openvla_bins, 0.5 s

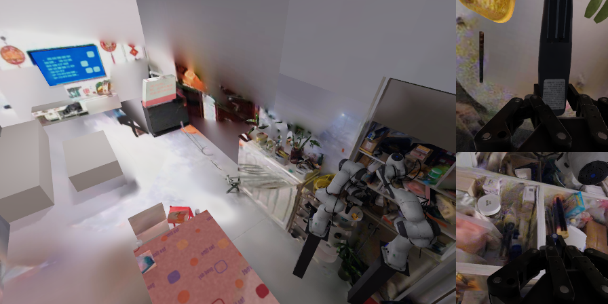R 1350 180 1820, 40 42 81, -73 -39 56, 9. L 1263 554 2222, -2 78 62, -78 -40 48, 42. Camera 1805, 0 -79 -61

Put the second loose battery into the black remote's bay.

131 175 135 123 133 138 0 128 128 128 128 128 128 4
